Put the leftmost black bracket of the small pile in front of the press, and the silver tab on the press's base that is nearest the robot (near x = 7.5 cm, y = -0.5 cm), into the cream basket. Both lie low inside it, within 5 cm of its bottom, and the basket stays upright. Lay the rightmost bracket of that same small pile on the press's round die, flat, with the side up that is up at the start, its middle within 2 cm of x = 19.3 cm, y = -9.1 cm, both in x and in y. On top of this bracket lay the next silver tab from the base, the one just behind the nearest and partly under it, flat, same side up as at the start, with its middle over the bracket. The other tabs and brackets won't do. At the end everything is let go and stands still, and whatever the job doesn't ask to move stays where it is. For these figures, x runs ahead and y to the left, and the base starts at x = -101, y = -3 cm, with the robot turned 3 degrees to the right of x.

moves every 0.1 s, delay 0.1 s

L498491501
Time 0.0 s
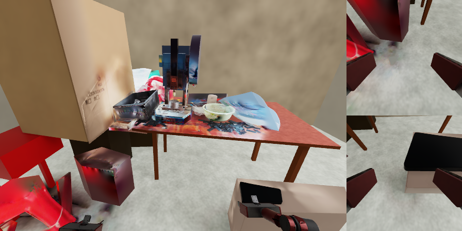C524 R604694388500567574600500500092e610658256 L396709371499569572600504498092e391660239 E500524

R502496503 L495482502500499500500
R502496503 L491467504500498500500
R501498502 L488456505501498500500
R502498502 L486447506501498500500
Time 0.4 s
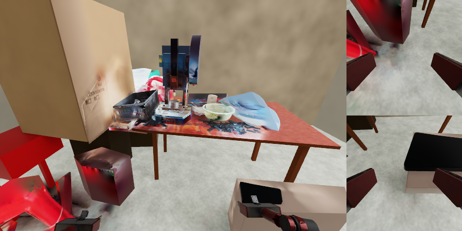C524 R604694388500567574600500500092e610658256 L394699373497569572600503501092e389660241 E500524

R501498501 L485443506501497499500
L485441507501497499500
L485441506501497500500
L484441504501497500500
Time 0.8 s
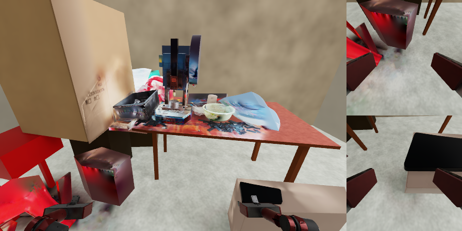C524 R604697389500567574600500500092e610661256 L389681376495568573600501505092e386662249 E500524

L483441502501497500500
L483441501501497500500
L482440500501497500500
L482440497501497500500
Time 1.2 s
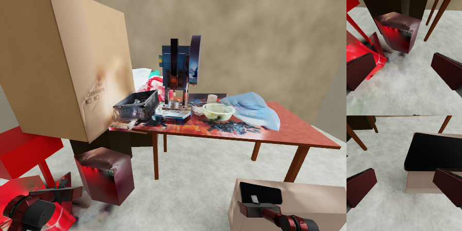C524 R604697389500567574600500500092e610661256 L382657377492568573599501510092e382659263 E500524

L482441496501497500500
L482441494501497500500
L481441492500497500500
L480441490500497500500
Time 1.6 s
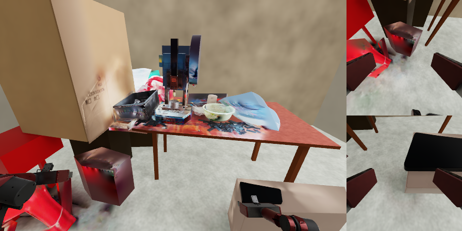C524 R604697389500567574600500500092e610661256 L373630374488567573599500516092e376649283 E500524

L480441488501498501500
L480442486501498501500
L479442485500497501500
L480447485500497501500
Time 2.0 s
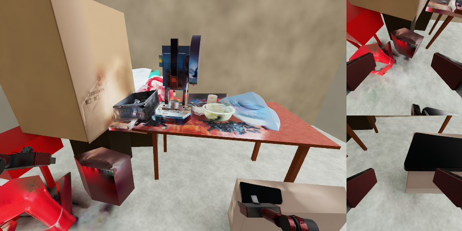C524 R604697389500567574600500500092e610661256 L365606369486567572598500520092e369633301 E500524

L482451484501498501500
L486463487e494465523
L490473491501499500500e496473517
L495487496
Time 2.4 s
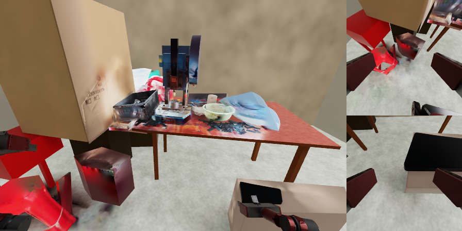C524 R604697389500567574600500500092e610661256 L358589363483566573597500523092e365618313 E500524

L498497499
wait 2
B505499495
B509497490
B514496485
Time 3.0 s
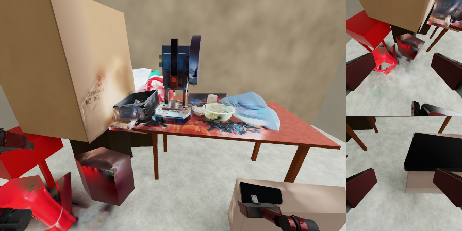C524 R604697389500567574600500500092e610661256 L357586362483566573597499523092e364615315 E500524

B517495483
B519494480
B519494480
B519494479
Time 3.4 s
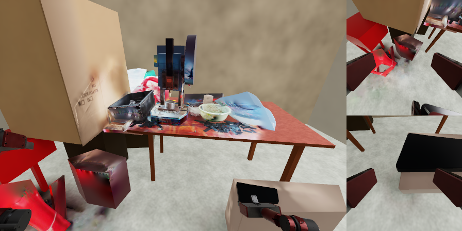C524 R605695389501567574600500499092e609659256 L358584364484566573597499522092e364613317 E500524

B519494479
B519494479
B519494479
B519494479
